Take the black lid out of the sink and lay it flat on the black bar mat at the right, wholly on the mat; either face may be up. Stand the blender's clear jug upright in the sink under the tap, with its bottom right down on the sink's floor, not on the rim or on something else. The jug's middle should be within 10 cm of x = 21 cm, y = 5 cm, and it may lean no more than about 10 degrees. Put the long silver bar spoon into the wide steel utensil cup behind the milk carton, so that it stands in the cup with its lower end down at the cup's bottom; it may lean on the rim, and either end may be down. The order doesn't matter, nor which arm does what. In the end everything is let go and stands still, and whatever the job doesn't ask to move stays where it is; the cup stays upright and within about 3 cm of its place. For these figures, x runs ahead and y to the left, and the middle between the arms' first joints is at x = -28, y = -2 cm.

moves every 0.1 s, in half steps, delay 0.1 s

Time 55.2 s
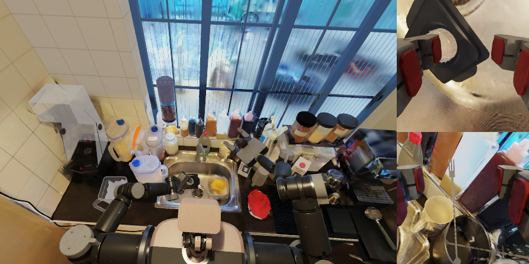C549 R556736446465540585573455552106e575652321 L481842413518592535436538433075e427711344

hold
hold
hold
hold
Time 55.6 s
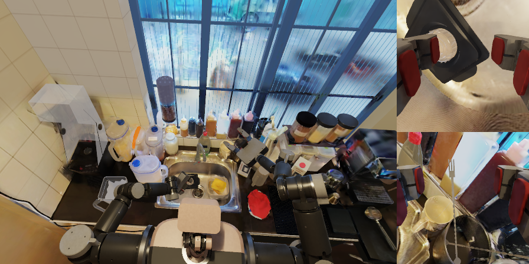C549 R556736446465540585573455552106e575652321 L481842413518592535436538433076e427711344

hold
hold
hold
hold
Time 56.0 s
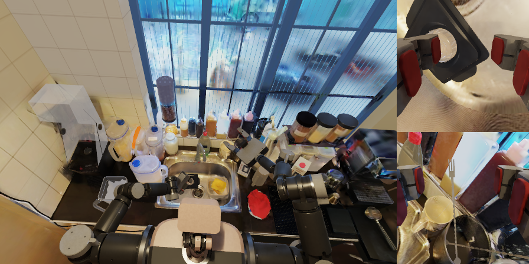C549 R556736446465540585573455552106e575652321 L480842413518592535436538433075e427711344

hold
hold
hold
hold
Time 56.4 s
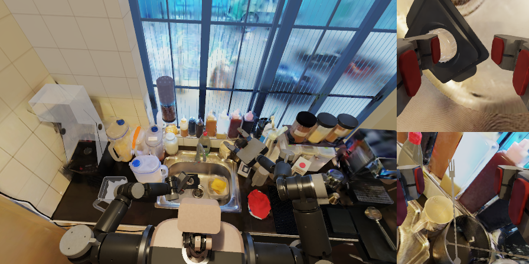C549 R556736446465540585573455552106e575652321 L481842413518592535436538433076e427711344

hold
hold
hold
hold
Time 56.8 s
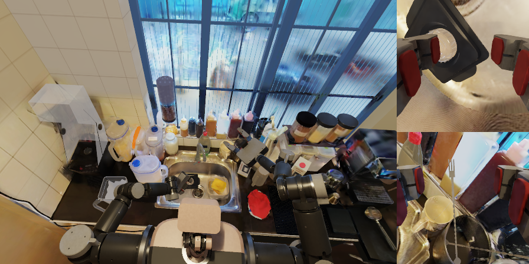C549 R556736446465540585573455552106e575652321 L481842413518592535436538433075e427711344

hold
hold
hold
hold
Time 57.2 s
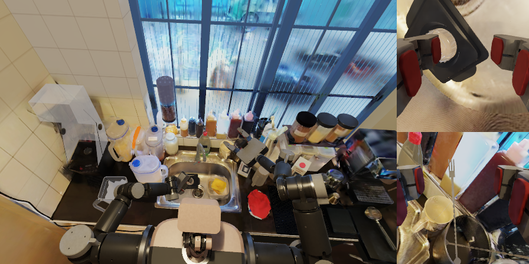C549 R556736446465540585573455552106e575652321 L481842413518592535436538433076e427711344

hold
hold
hold
hold
